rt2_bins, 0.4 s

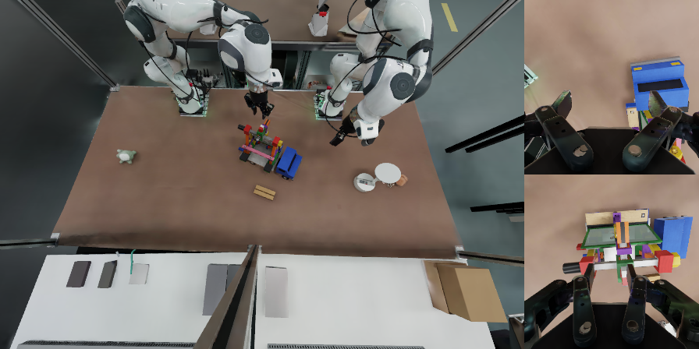R 356 4 390, -1 1 -100, 48 87 1, 44. L 453 368 364, -14 -7 -99, 82 -57 -7, 84. Camera 877 25 1053, -31 0 -95, -2 100 0

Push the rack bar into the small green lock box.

0 140 83 128 128 128 115 123 127 129 128 128 127 128 1
